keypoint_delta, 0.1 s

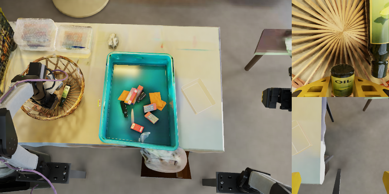R 440 804 257, 0 90 44, 100 2 -3, 93. L -412 1085 315, -2 100 0, 91 2 -41, 20. Camera 1116, 0 95 30, 100 0 0

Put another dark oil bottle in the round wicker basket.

R500500500 L500503502503499513511499510
